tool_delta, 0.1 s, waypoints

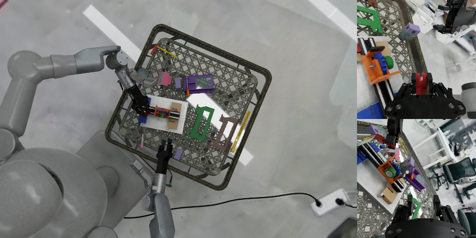R -52 1304 30, 17 23 96, 57 -81 9, 37. L -143 1343 162, 44 42 -79, -52 -61 -61, 19. Camera 1491, 0 99 10, 100 0 0

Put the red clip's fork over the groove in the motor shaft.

R510489508495501493499 L507494495500507492481
